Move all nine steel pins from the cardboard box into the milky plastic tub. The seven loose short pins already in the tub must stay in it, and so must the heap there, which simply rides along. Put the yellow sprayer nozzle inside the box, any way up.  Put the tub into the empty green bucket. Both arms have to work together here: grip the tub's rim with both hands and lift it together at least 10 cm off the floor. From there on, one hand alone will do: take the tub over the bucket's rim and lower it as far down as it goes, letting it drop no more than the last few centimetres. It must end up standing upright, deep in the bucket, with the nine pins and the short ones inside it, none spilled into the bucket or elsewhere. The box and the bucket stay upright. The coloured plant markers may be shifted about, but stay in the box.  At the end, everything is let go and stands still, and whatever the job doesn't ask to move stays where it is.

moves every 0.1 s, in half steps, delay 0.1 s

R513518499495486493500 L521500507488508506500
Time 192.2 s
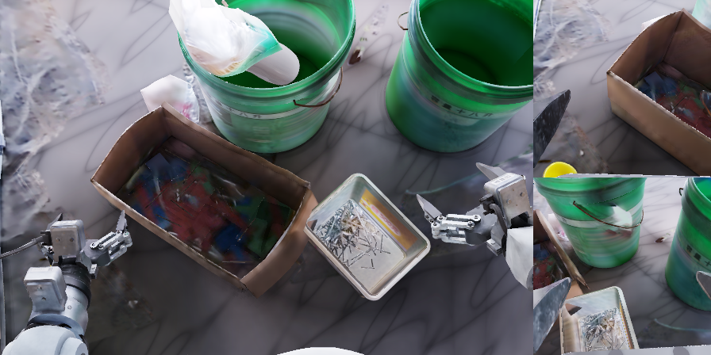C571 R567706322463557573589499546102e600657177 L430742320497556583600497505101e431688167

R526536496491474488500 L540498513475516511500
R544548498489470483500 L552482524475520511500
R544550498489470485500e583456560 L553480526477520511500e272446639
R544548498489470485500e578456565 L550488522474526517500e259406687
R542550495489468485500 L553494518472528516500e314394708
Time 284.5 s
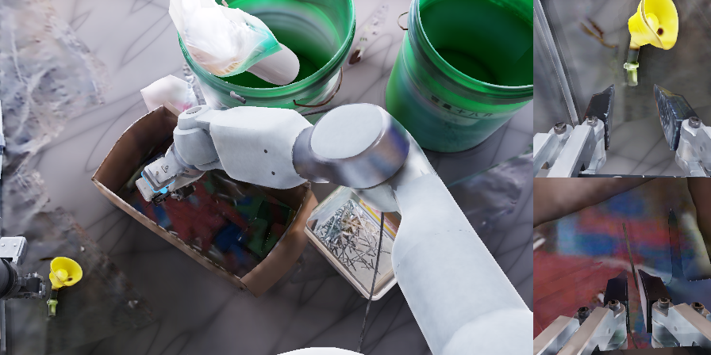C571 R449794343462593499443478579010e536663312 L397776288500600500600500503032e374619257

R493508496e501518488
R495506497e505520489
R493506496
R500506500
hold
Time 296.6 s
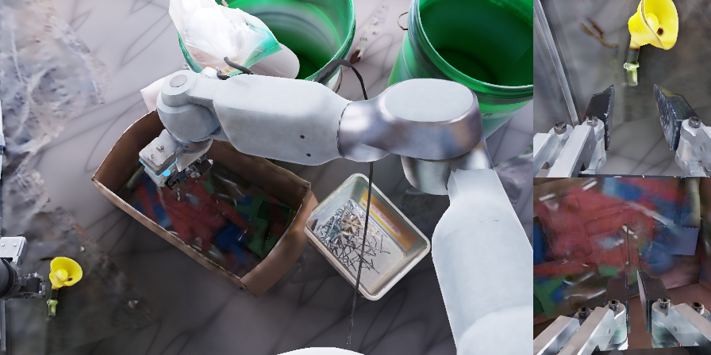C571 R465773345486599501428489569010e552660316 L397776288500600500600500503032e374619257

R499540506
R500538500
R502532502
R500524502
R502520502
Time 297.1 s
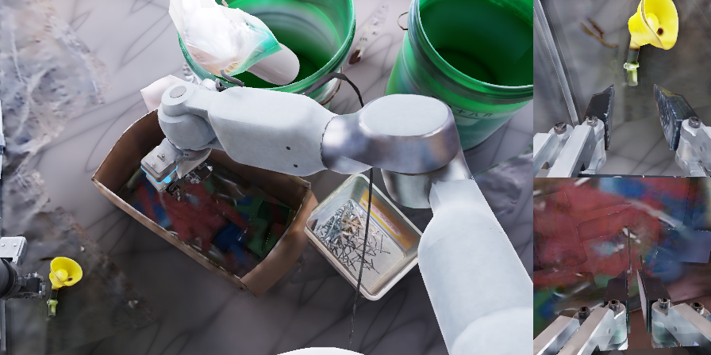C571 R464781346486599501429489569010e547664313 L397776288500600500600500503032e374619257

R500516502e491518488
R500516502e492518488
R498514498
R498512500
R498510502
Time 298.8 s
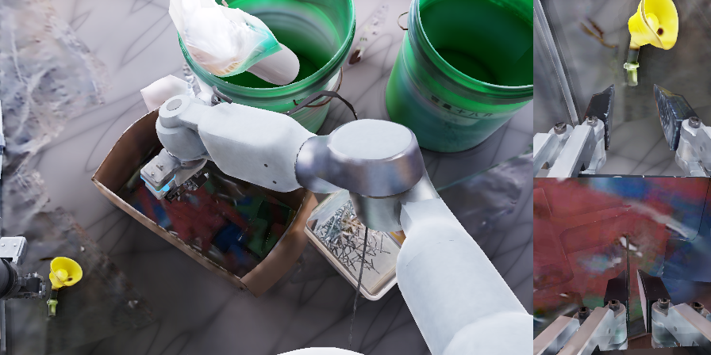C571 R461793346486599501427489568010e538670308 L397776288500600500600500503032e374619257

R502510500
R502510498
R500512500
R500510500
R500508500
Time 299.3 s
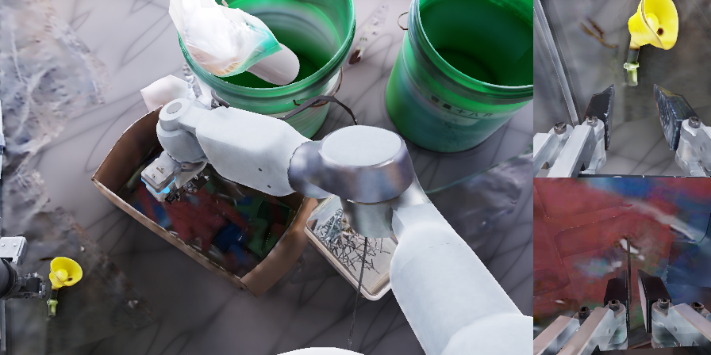C571 R461795346486599501427489568010e536671306 L397776288500600500600500503032e374619257

R502510500
R500506498
R498504498
R498504498
R498504498
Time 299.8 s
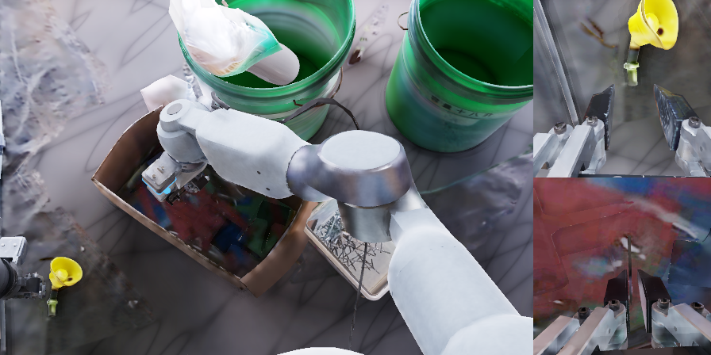C571 R461796346486599501427489568010e535672305 L397776288500600500600500503032e374619257

R498504498
R498504498
R498504498
R498504498
R498504498
R498504498
R498504498
R498504498
R498504498
R498504498
R498506498
R498506498
R498506498
R498506498
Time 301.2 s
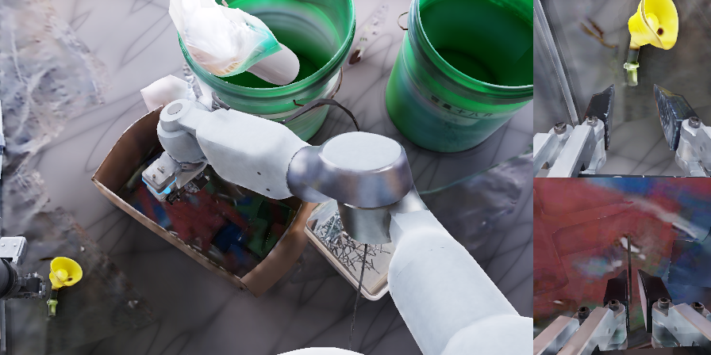C571 R461796346486599501427489568010e536673305 L397776288500600500600500503032e374619257

R498506498
R498506498
R498506498
R498506498
R498506498
R498506498
R498506498
R498506498
R498506498
R498506498
R498506498500500500490
R498506498500500500490
R498504500500500502495
hold
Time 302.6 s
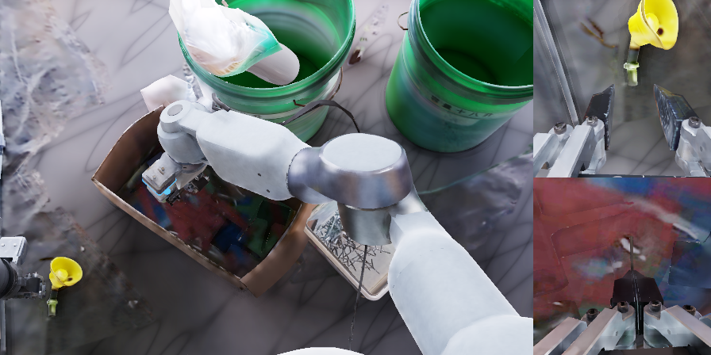C571 R461797346486599501427489568001e536673304 L397776288500600500600500503032e374619257

R532470487500500498500
R563436475
R578416473500498498499
R567412468
R563414465500496500499
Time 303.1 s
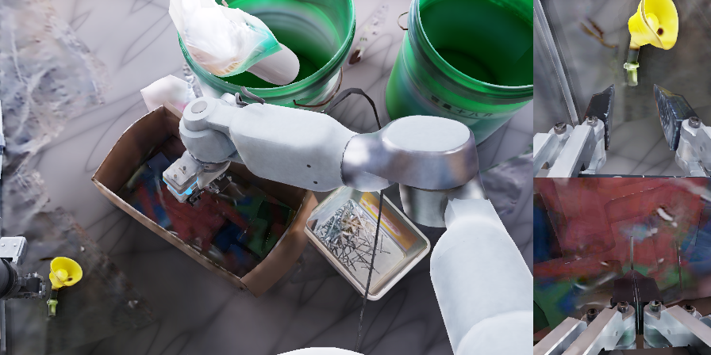C571 R475785342488599501428490569001e557669309 L397776288500600500600500503032e374619257

R569416466
R571414469498498498499e599468496
R573414467e595470489
R537446482
R510482492
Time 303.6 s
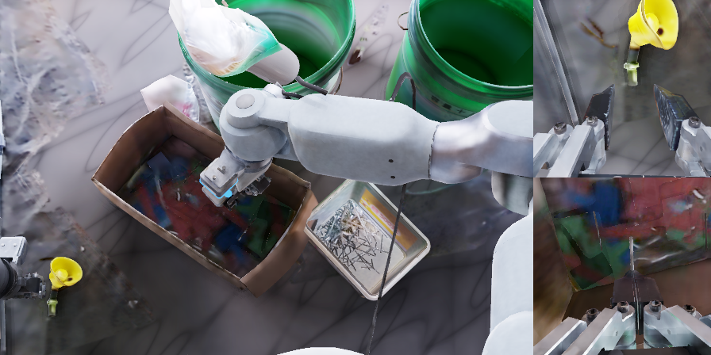C571 R491767335490599501427492568001e580661310 L397776288500600500600500503032e374619257

R498496498
hold
hold
R535468490500500498499
R569436477
R575440476501500496499
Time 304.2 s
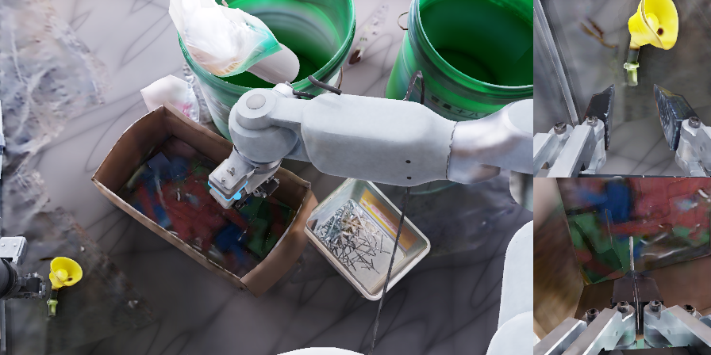C571 R498761333490600501427493568001e586658309 L397776288500600500600500503032e374619257

R561456473
R558466472
R541480483
R541490481499500496499
R555496474
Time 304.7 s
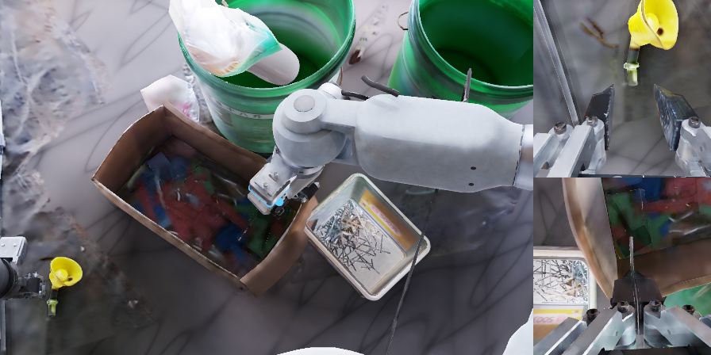C571 R511752328492600501427493568001e600651305 L397776288500600500600500503032e374619257

R572500471499500496499
R546500478
R544502477498500498499
R557502474501500496499
R575506470
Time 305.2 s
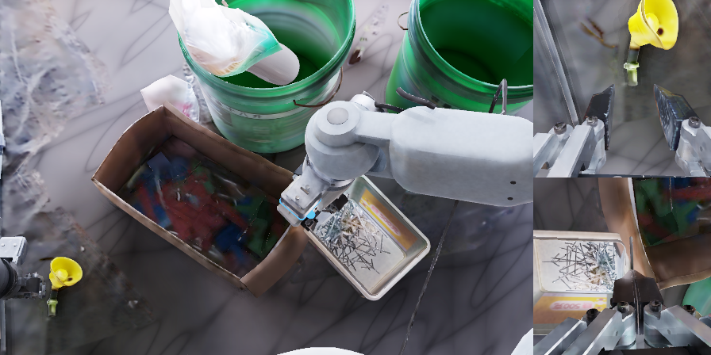C571 R525751323495600501427496568002e610647299 L397776288500600500600500503032e374619257

R545504475
R539522480498500498499
R542540479
R558554472497500495499
R539536482e513512478
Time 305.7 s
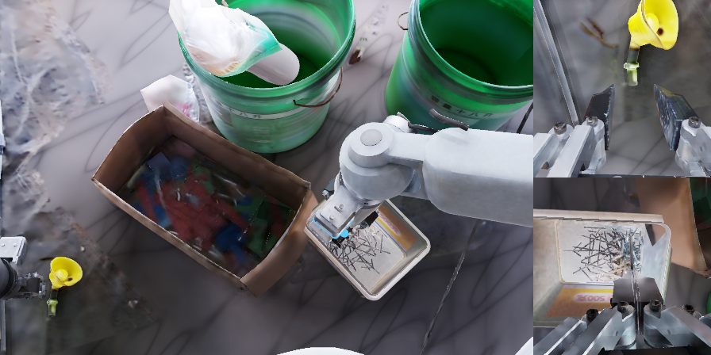C571 R537756318497600501427497568002e618645292 L397776288500600500600500503032e374619257

R527542490e504520482
R525556491
R534570487
R523548487
R519548488499502496499
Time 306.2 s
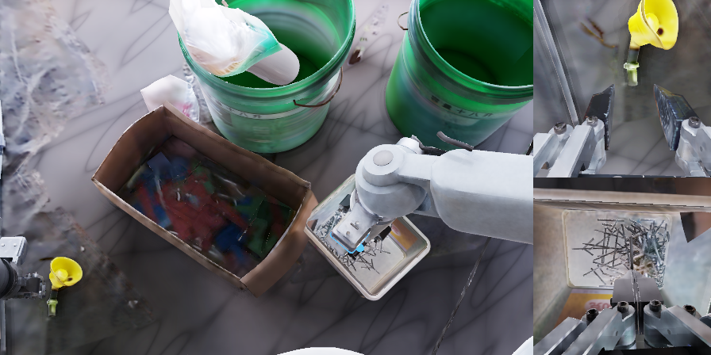C571 R544769315498600501427498568002e619649288 L397776288500600500600500503032e374619257

R516560491
R522570486
R519550488
R514540491e496522489
R512538494e496522489
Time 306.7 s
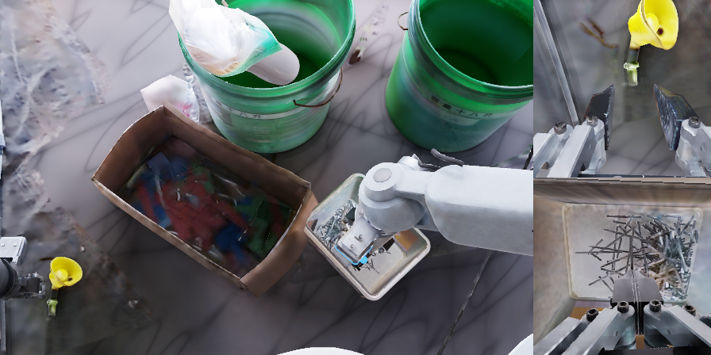C571 R548782313499600501427499568002e617653288 L397776288500600500600500503032e374619257

R510536492
R509528496
R507524497
R505520497
R503518495
